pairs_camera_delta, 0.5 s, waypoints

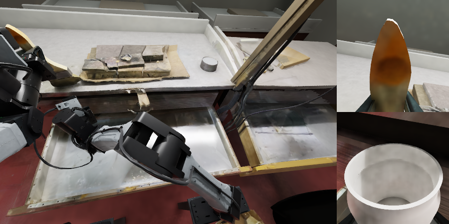R -386 -2 564, -61 -46 65, 79 -44 43, 54. L -383 -171 378, -28 -85 44, 96 -25 12, 25. Camera 629, 10 -57 -81

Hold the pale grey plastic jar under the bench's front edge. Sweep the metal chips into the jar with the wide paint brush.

R: position x=+0 y=+1 z=+2 rotation rx=-0.2 ry=+0.1 rz=-0.1 grip=-40 | L: position x=-2 y=+3 z=+8 rotation rx=-1.4 ry=+0.3 rz=-0.4 grip=-25
